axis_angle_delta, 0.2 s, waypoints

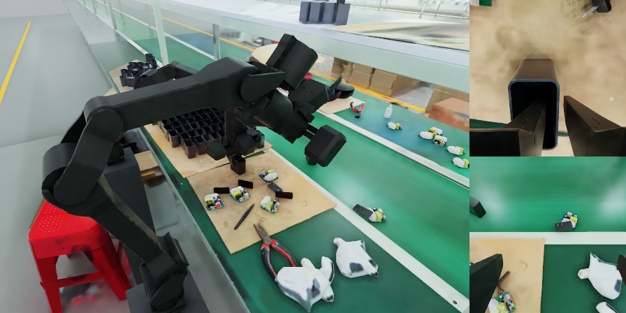R 353 -305 280, 75 0 -66, -1 -100 -1, 86. L 344 11 46, 0 1 -100, -99 -15 0, 14. Camera -23 -642 568, 41 72 -56, 87 -50 -1

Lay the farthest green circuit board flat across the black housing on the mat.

right position: 0.0 0.0 0.0
left position: 0.0 0.2 2.4; rotation: -0.34 -0.41 -0.84 0.9; gripper: 1.4
